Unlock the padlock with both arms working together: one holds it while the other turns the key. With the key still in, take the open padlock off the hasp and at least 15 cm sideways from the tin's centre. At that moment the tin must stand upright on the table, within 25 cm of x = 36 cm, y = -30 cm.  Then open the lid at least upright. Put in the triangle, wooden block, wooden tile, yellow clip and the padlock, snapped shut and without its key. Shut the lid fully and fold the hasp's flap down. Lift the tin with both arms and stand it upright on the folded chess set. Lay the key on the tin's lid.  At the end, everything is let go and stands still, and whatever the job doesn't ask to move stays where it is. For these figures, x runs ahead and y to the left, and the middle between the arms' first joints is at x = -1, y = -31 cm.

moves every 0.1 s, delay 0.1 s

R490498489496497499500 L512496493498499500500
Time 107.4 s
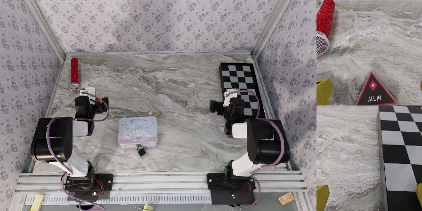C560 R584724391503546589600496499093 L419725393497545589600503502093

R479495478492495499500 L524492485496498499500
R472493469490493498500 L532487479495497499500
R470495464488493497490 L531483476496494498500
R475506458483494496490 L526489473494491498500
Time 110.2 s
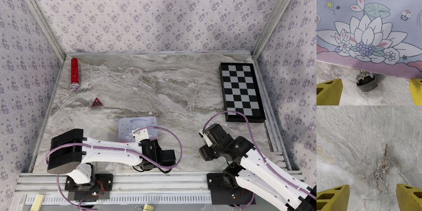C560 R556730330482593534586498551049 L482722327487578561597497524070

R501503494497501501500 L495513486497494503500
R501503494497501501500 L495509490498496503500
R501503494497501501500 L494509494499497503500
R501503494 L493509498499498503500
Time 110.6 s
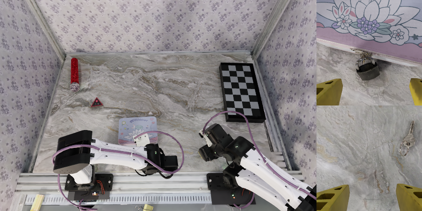C560 R556730329482593533586498551049 L483727323485581557596498528070

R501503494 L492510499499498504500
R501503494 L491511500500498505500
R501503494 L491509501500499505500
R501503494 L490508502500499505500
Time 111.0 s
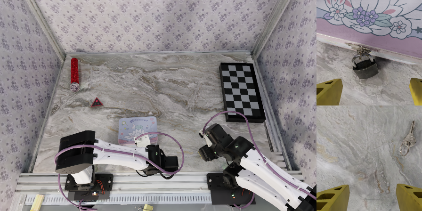C560 R556730329482593533586499551049 L484730323485581556596497529070

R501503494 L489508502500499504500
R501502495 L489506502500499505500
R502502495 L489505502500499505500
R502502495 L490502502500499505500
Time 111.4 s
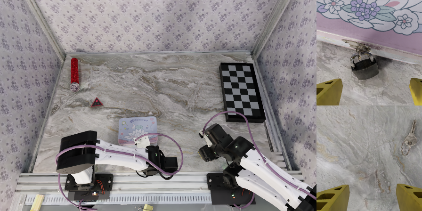C560 R555730329482593533586499551049 L484732323486581556596496529070

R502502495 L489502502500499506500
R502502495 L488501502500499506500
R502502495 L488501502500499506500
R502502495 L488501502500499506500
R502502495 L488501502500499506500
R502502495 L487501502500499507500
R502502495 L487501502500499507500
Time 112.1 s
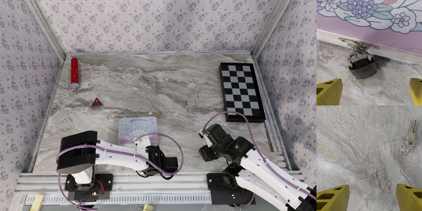C560 R555730329481593533586499551049 L484732323487582556596495529070

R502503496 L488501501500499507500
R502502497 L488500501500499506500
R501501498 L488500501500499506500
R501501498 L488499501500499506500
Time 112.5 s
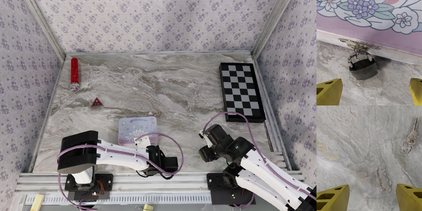C560 R555731328481593532586500551049 L484732323486582556596496529070

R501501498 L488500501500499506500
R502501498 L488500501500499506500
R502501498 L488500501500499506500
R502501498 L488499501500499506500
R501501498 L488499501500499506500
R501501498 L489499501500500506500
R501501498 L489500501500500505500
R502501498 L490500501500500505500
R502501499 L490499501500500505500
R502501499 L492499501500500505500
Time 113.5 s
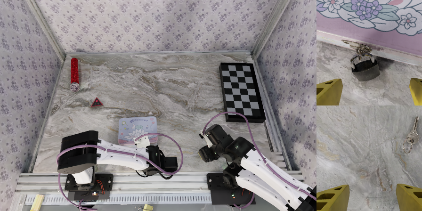C560 R556731328481593532586500550049 L483732323485581556595497530070

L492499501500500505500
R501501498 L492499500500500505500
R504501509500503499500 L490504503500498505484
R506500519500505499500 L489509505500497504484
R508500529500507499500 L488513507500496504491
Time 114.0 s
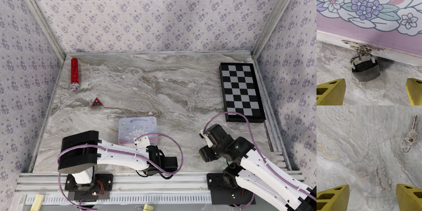C560 R556731328481593531587501550049 L483733323485581556595497530063

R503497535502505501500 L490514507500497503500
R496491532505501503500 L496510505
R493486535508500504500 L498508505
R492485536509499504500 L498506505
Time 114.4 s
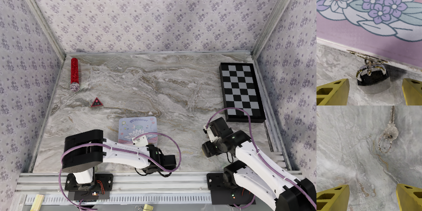C560 R562735333489596526592500539049 L480737325480581555594500533055

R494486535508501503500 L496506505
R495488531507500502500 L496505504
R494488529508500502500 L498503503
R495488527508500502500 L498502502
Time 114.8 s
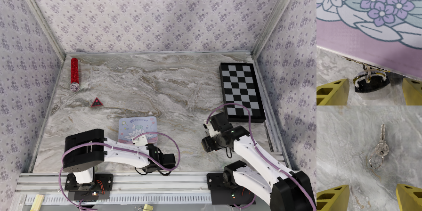C560 R562734338490596526593500536049 L480738326481581555594499534055

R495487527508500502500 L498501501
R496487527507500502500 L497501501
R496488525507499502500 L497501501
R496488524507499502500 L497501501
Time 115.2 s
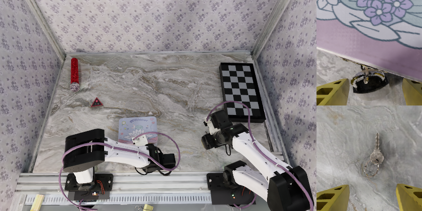C560 R562734341490596527594500534049 L480738326481581555594499534055

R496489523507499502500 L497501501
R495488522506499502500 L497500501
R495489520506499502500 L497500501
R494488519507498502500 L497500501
